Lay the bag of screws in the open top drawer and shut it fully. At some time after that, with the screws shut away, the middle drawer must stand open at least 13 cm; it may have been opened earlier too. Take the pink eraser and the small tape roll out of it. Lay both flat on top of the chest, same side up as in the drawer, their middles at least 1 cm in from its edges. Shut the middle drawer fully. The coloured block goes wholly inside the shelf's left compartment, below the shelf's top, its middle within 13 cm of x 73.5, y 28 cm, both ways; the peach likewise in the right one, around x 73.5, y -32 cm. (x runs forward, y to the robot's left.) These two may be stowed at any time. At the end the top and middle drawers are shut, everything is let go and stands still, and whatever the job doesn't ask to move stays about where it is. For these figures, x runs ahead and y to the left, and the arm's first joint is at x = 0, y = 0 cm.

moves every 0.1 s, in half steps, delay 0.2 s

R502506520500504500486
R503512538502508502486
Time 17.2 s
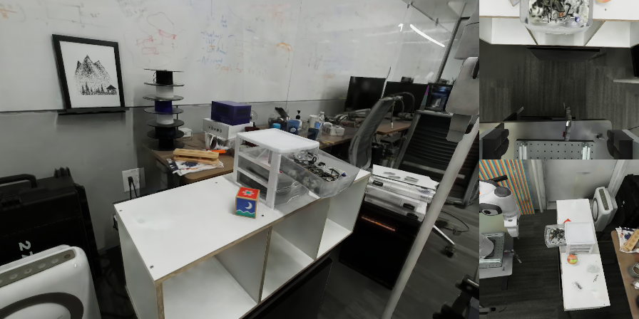C522 R597519344503600501576497565079e668431254

R508524584505518503500
R513540626505528503500
R518554661504536501500
R518566682504538497500
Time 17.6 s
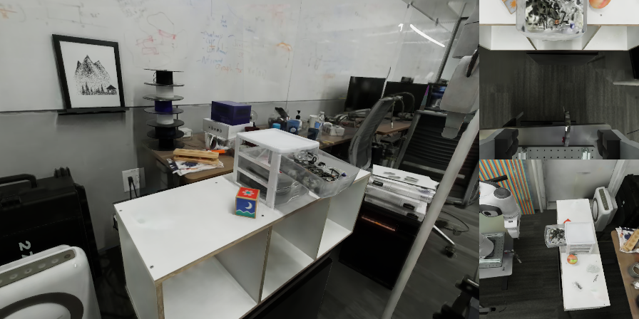C522 R598519351498600504580499560063e665430258

R515572690501540496500
R512574693501540496500
R512574693504540497500
R512572693506540497500
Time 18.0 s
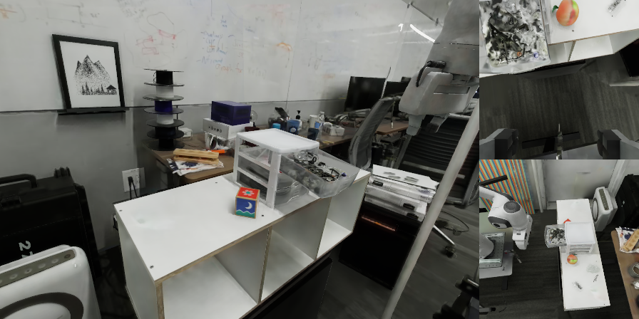C522 R601525375497600508590500544063e653426275

R513572689506540499500
R512572685506538499500
R509578679504538499500
R507582676504536501500
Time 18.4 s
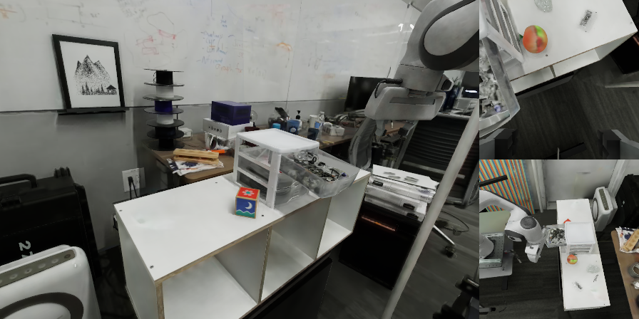C522 R603533400498599512597499526063e642427297

R502590671502536502500
R499596667502534502500
R498602661502534502500
R495606658502532502500
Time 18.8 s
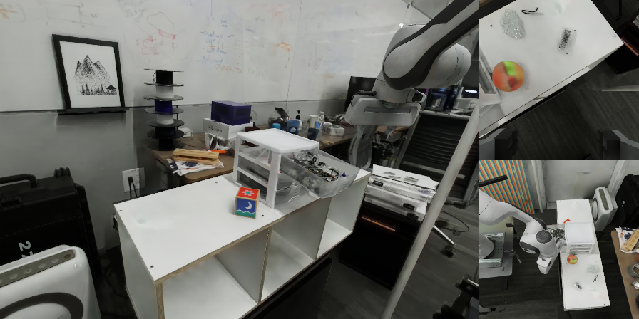C522 R605543423500599514600499509063e634435317

R494610652500532502500
R493612648500530502500
R492614642500528502500
R493614636498528500500
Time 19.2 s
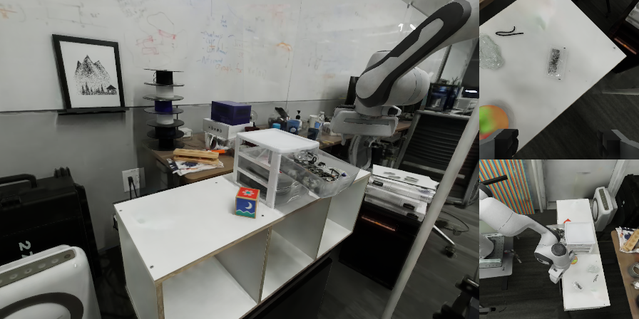C522 R605556443501599516600499494063e628449334

R493598615498524500500
R494580597498520500500
R494552566498514500500
R496530542498508502500
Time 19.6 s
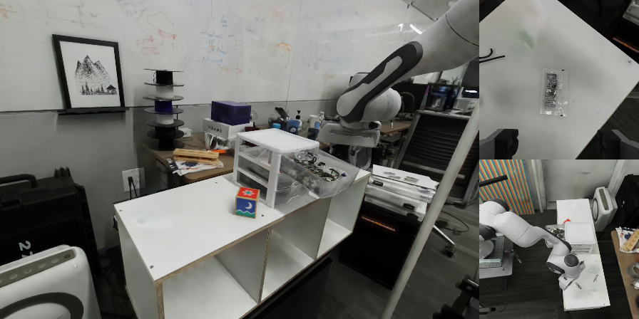C522 R604570459503599516599499484063e624465346

R498516523498506502500
R500508512498506502500
R501508506496506501500
R503510504496506501500
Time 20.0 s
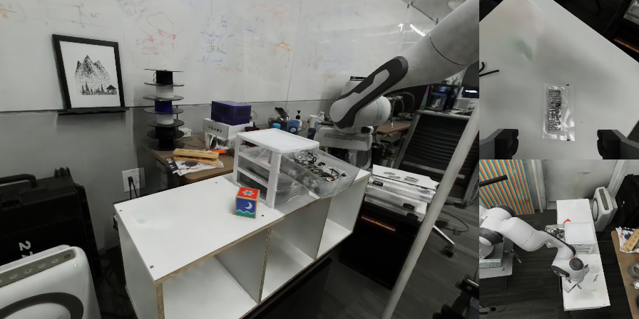C522 R604573463504599517598499482063e624472350

R503512504
R503512506
R503512504
R503512506
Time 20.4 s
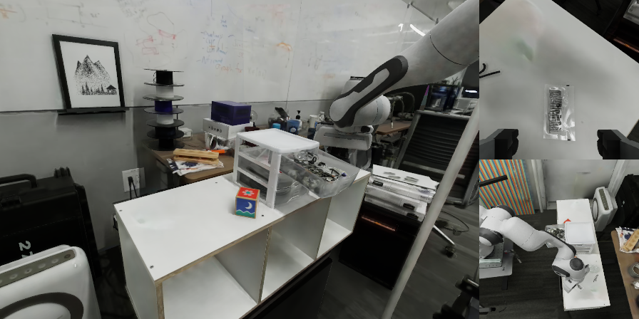C522 R603572463504599516598499481063e624472350

R503512504
R503512504
R503512504
R505530507
R506548509496502501500
R507568513
R505582515
R504582520
R502576522
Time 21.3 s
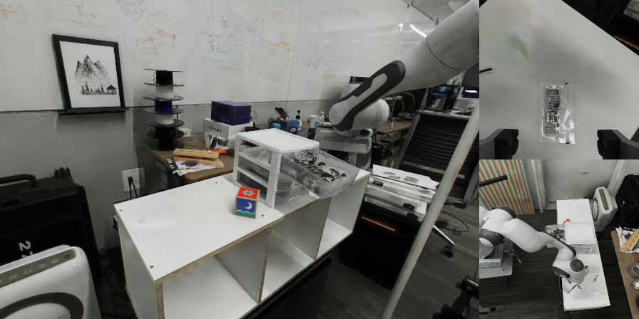C522 R604578463504599514598498481063e623476352

R500558522
R498542521
R497530519503498506500
R497524515503498506500
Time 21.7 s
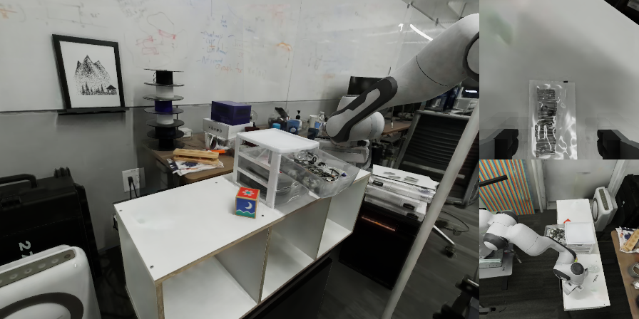C522 R605587464505599513598497481063e623482354

R496518513503498506500
R496516511
R496512511
R496512511
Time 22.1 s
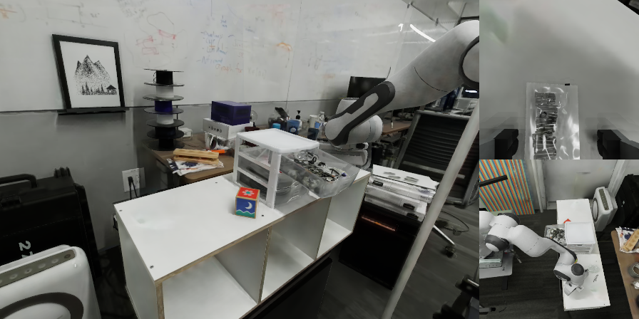C522 R605589465505599513598497481063e623485355

R500510508
R500510508
R499508506
R499508506
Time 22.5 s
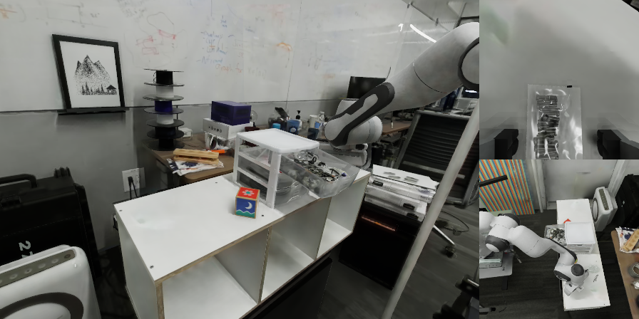C522 R605590465504599514598498481063e623485355

R499508506
R499508506
R499508506
R499508504
R499508504
R499508504
R499506504
R499506504
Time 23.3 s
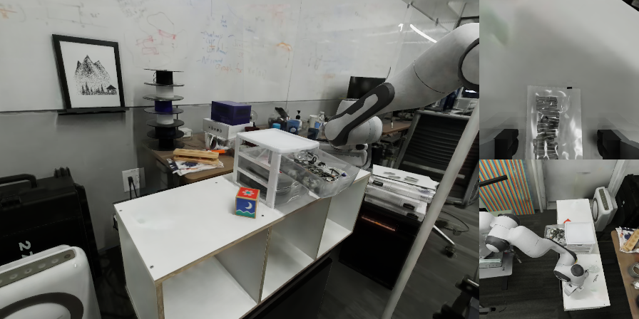C522 R605590466504599514598499481063e624485355

R499506504
R499506504500500502495
R499506504500500502495
R499506504500500502493
R500506502500500500493
R500506502500500500493
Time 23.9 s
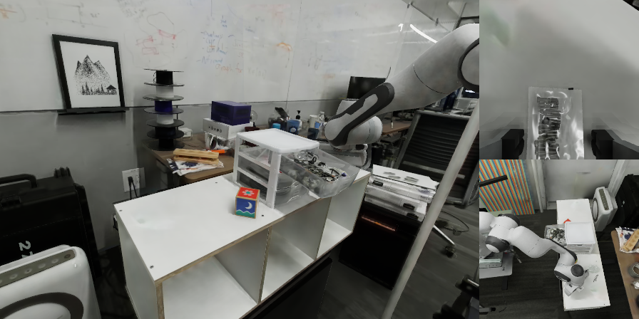C522 R605590466503599514598499481055e624486355

R500506500500500500493
R500506500500500500493
R500506500500500500493
R500506500500500500493
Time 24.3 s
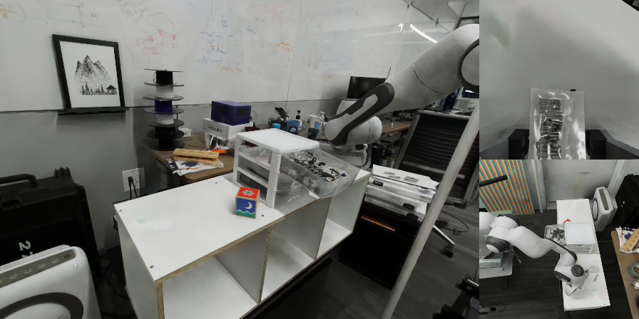C522 R605590466503599514598500481041e624486355

R500506500500500500495
R500506500500500500495
R499488496500500500506
R499468494
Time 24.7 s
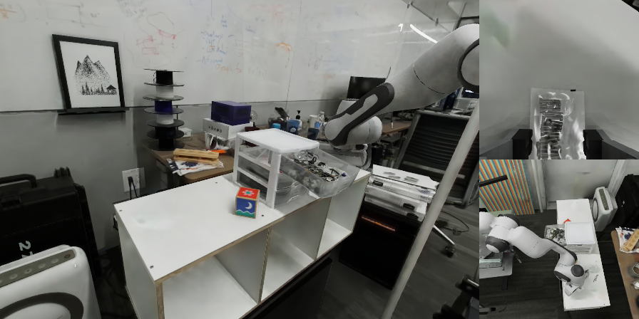C522 R605590466503599514598500481040e624485355

R498432488
R497398482
R498388476
R500392465
R503424461493498497500
R505456460493498495500
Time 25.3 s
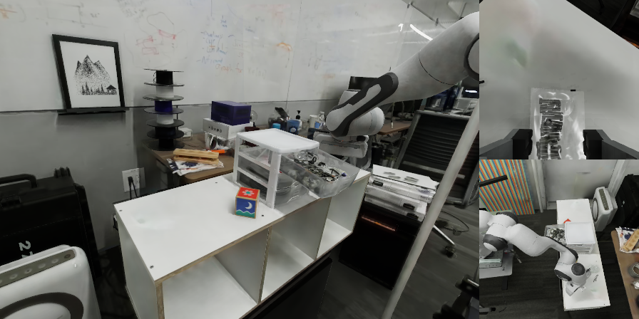C522 R604578468502599517598502480040e624480354

R506480464493498495500
R506490466495500495500
R505492471495500495500
R505488475495500495500
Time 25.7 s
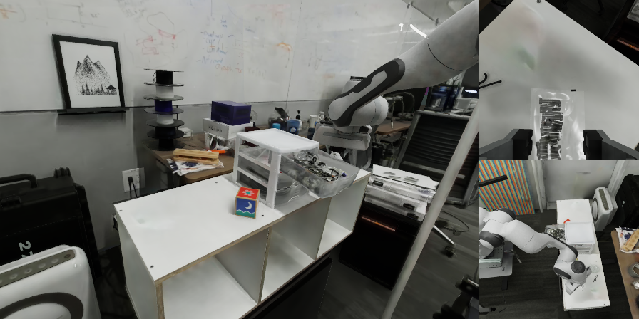C522 R604574467501599516598502481040e624475352

R504484477
R504484477
R504484477
R504484477
R504484477
R506484477
R506484478
R507486482
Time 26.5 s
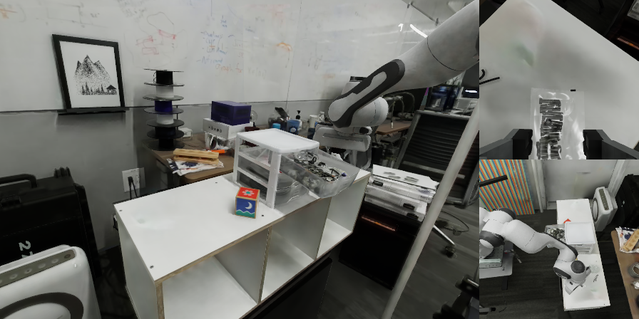C522 R603574466502599515598501481040e624475352

R508490486
R506492489
R506494491
R506494491
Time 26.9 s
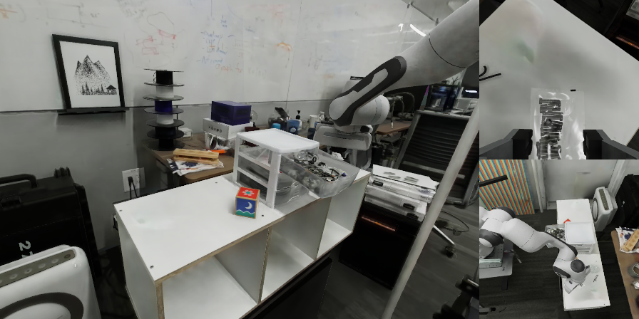C522 R603573465502599515598501481040e624473351

R507494493
R507494493
R507494493
R505494493
R504494491
R505494493
R505494493
R505494493
R505494493
R503494493
R503496493
R503496495
R503496495
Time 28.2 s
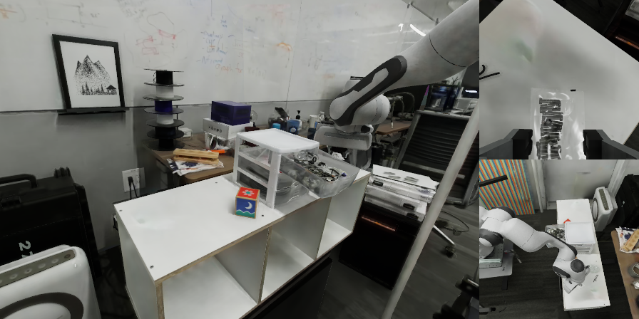C522 R604573464502599514598500481040e624473351

R503496495
R503496495
R503496495
R503496495
R503496495
R504498497
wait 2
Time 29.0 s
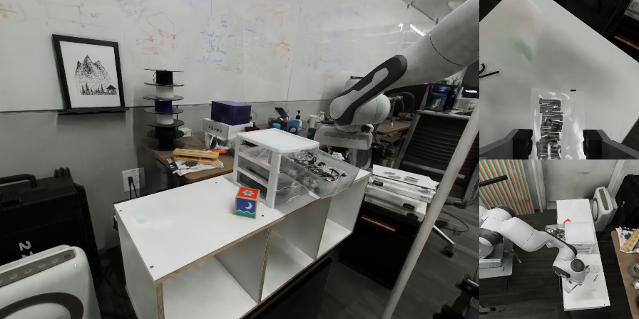C522 R604572464503599514598500481040e624473351

R499486482502494500500
R495472464502490500500
R486440427504478499500
R480414396506468501500
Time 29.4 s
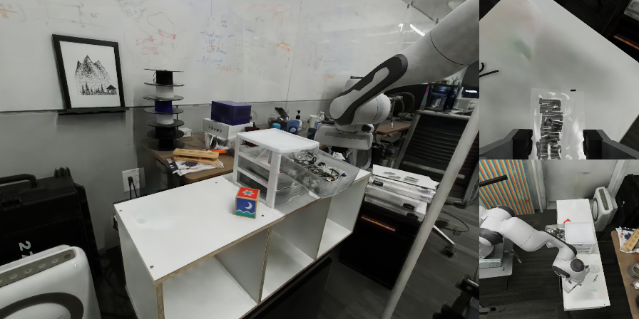C522 R604571462503599513598500482040e624469349

R475392366506462501500
R473382346506458501500
R465384336504454501500
R458392333505452503500
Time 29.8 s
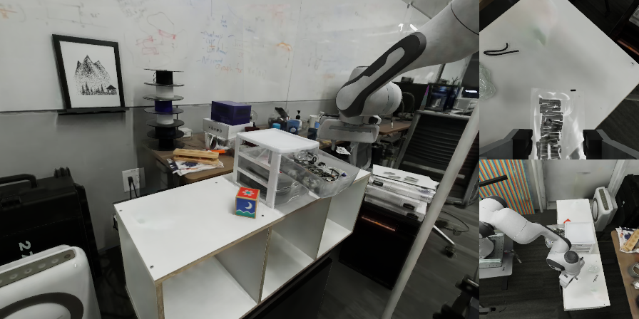C522 R600559448501599515600499497040e625455338

R443412336507452503500
R430428342507450503500
R413448351506450501500
R401464362506450501500
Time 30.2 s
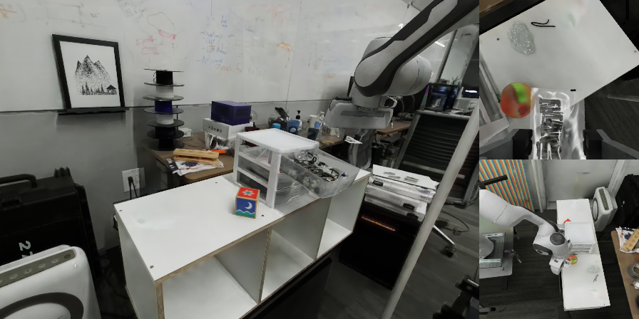C522 R592543424497599515598500520040e630438321

R393476374506452501500
R388482381506452501500
R388490389504454501500
R389496395504456501500
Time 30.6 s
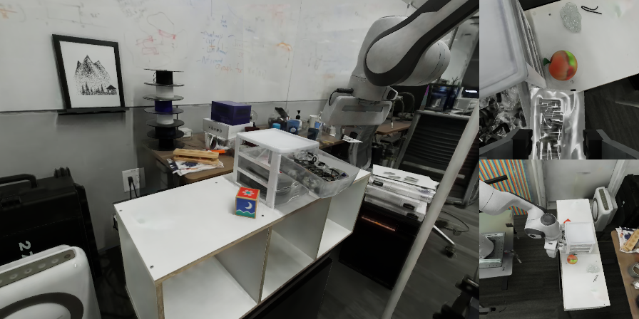C522 R576539402493599513591501542040e631431308

R405520416507464503500
R418544434507474503500
R442564460507484503500
R455576478504490501500
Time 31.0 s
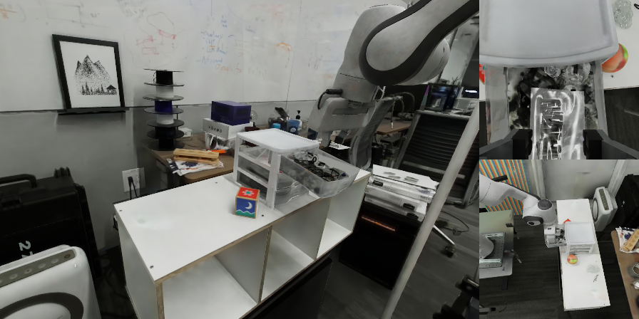C522 R561541386491599511581501558040e630430304

R467574500504496501500
R474566511
R477546517
R479526518505500503500
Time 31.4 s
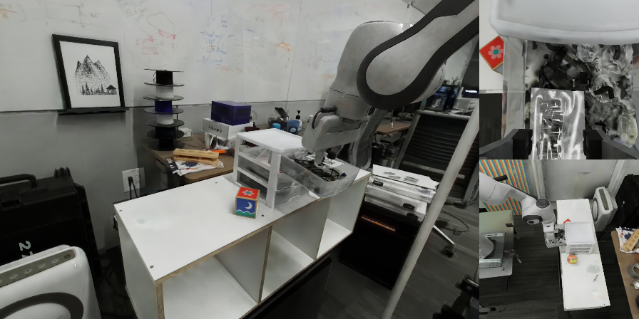C522 R558550381491599511578500562040e627431305

R479512518505500503500
R479506518505502505500
R479504518505502505500
R479504518505502505500
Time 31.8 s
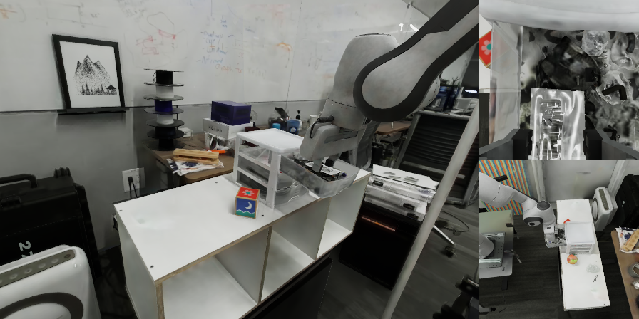C522 R558553381491599511578500562040e625433307

R481506518505500503500
R481506518
R481506518
R481506518
R481506518
R483506515
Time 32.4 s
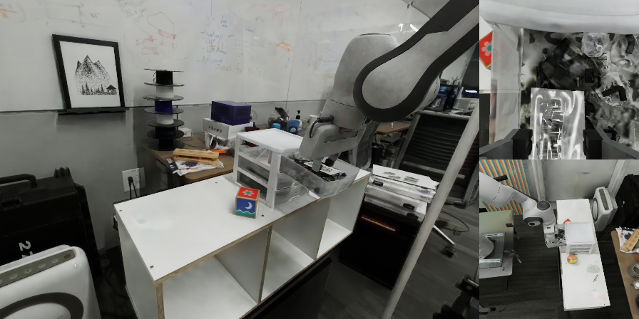C522 R557552381491599512578500562040e625433307

R484508513
R489506508
R493504505
R495502505
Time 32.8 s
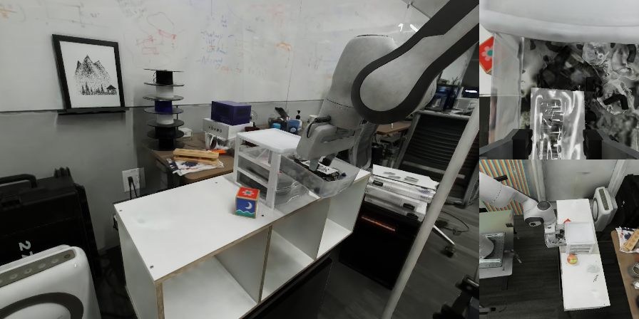C522 R556553382490599513578500562040e624433308

R494500503
R494500503
R494500503
R494500503
R494500503
R496500503
R499502504
hold
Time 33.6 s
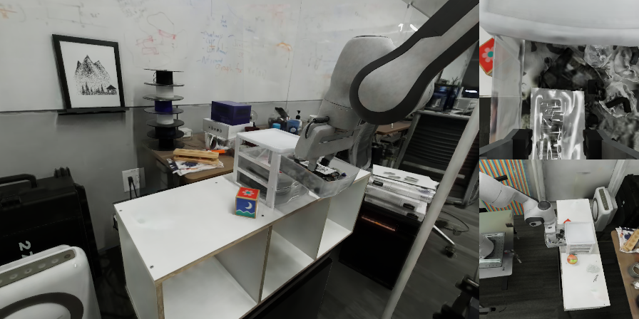C522 R555553383490599513578500562040e624434309

hold
hold
hold
hold
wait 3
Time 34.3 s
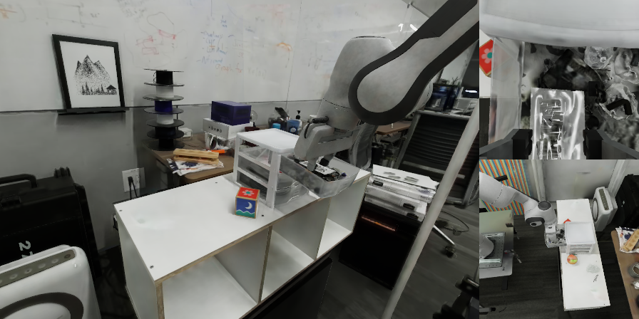C522 R555553383490599513579500562040e624434309

hold
hold
R500500498500500500514
R500500500500500500513
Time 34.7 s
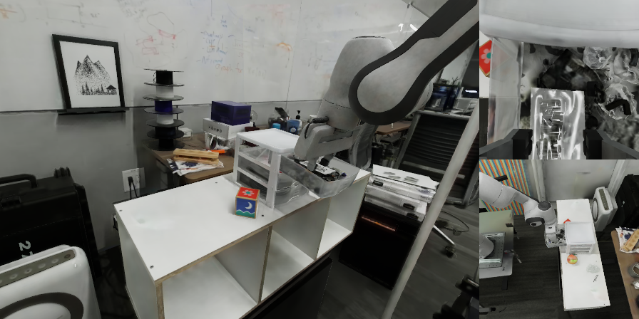C522 R555553383490599513579500562040e624434309

R500500500500500500509
hold
hold
hold
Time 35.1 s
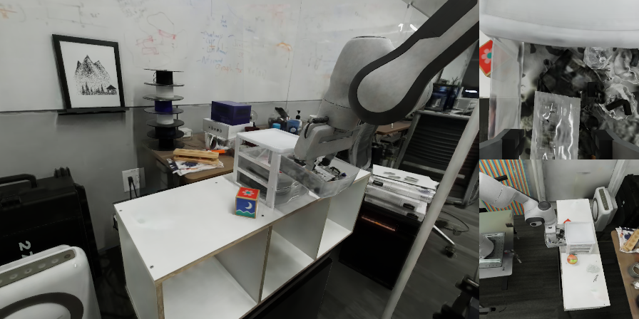C522 R555553383490599513578500562054e624434309

R502478498503500504500
R503458495507500505500
R525434479514500512500
R548414461519500515500
R585434431522498518500
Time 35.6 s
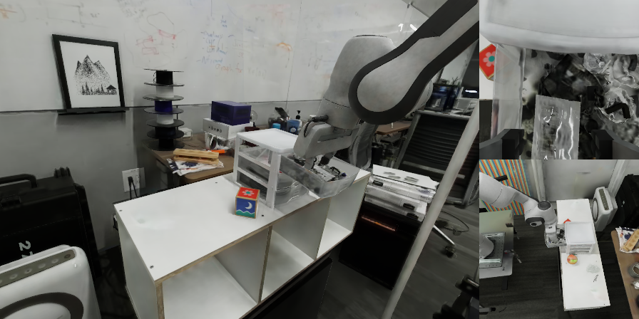C522 R554551384487598516578500562054e626433307

R617462407522496518500
R629504398521494516500
R630536400521496516500
R602564426519498515500
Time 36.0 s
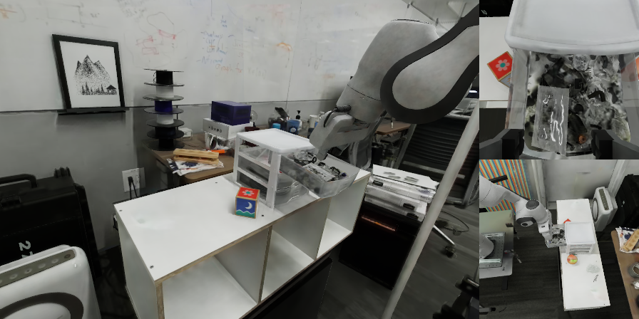C522 R563545377477594527577501563054e632429300

R572584452517500513500
R531570490512502510500
R498558523510504508500
R476538547507506505500
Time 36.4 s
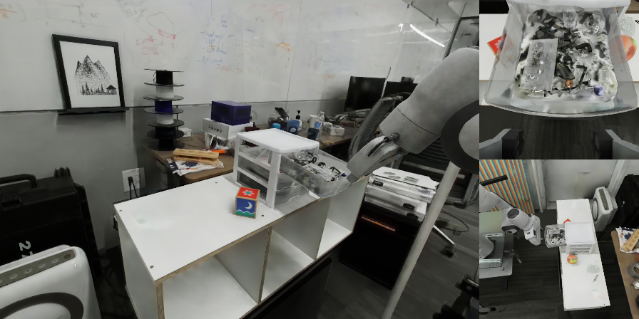C522 R575554368470588536577500564054e633429299

R464522560507506505500
R456510567507506503500
R452502572507506505500
R451500574509504504500
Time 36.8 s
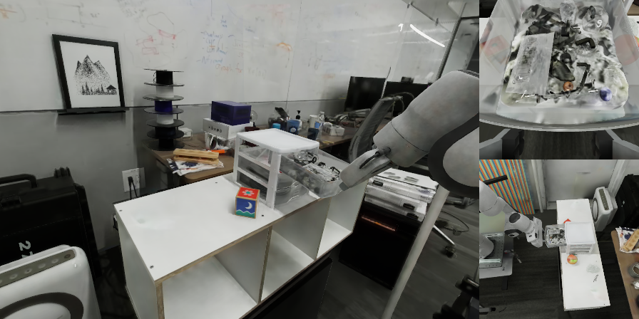C522 R570558375467586539577501563054e627432308

R447500577509504506500
R446498581511504506500
R444498584511504506500
R444498584511504506500
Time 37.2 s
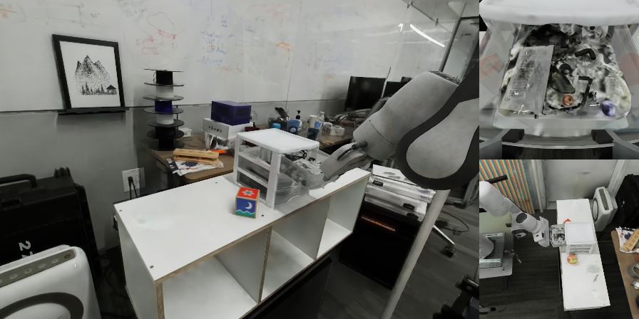C522 R563557384464583542578501563054e622436313

R446498581511504506500
R454500572509504504500
R462500560507504503500
R472500548504504501500
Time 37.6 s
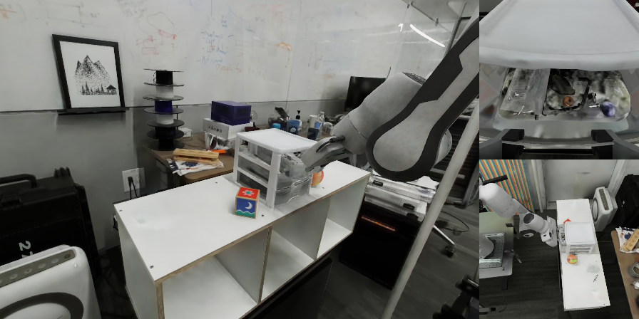C522 R554557395462580546578501563054e618440318

R479500541
R489500529
R495502519
R500502512
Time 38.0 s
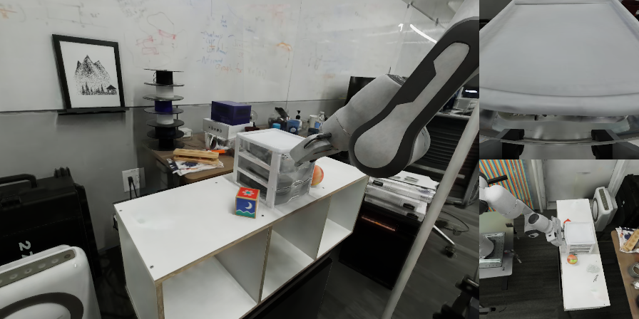C522 R550557400460578547578502563054e616443321

R504502509
R504500509
R504500509
R504500509
R504500509
R504500509
R503500507
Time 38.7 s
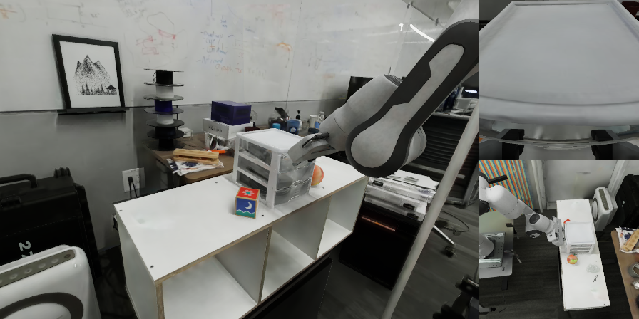C522 R550557401460578547578502563054e616444322

R501500506
R501500504
hold
hold
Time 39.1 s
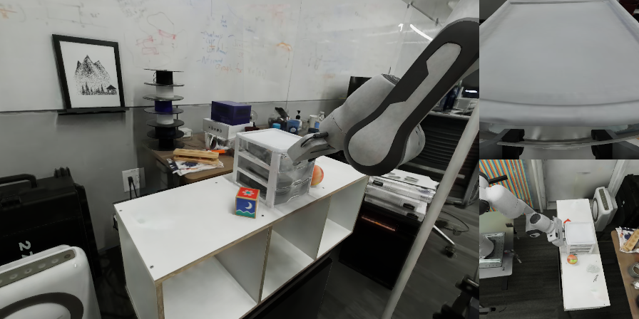C522 R550557401461579548579502561054e615444321

hold
hold
hold
hold
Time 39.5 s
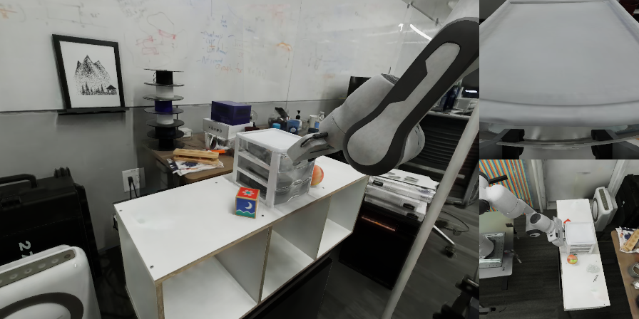C522 R550557401462579548579501562054e615444321

hold
R510508490500500498524
R520516478500500498524
R526538465498500498514
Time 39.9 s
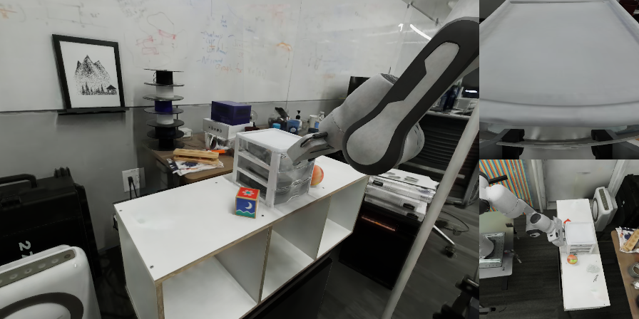C522 R550557402462579548579501561063e615444321

R531556449
R528572454498500498500
R519584462
R503578481
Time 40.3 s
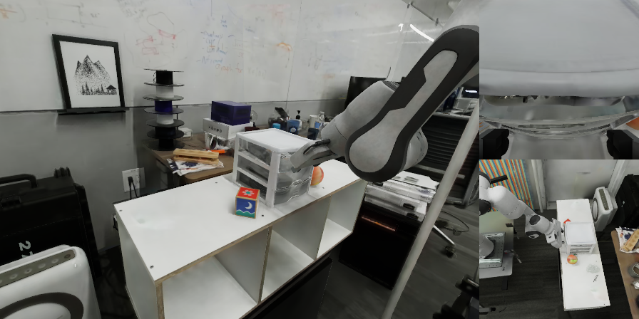C522 R554564399464581546579500561078e613446323

R490570500
R477548517505498505500
R469528528507500507500
R467512531507500507500
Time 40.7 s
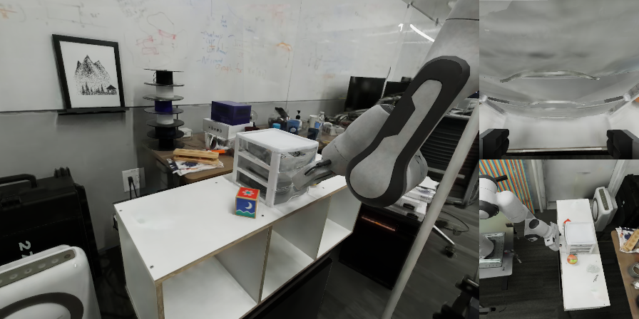C522 R555575397465582545579500561078e609452327

R469502528507500507500
R479496516505498505500
R487496507
R493496497
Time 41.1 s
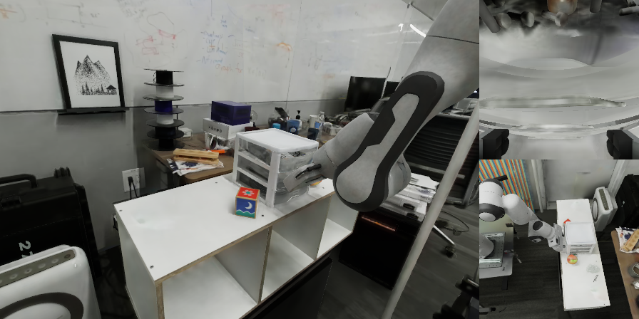C522 R551577403464580548579500561078e607457330

R495496495
R495496495
R495496495
R495496495
R495496495
R495496495
R495496495
R495496495
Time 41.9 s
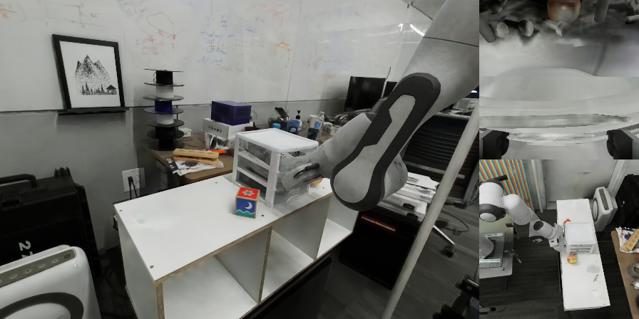C522 R550577403463580548579499561078e606457331

R497496496
R497496496
R499498496
hold
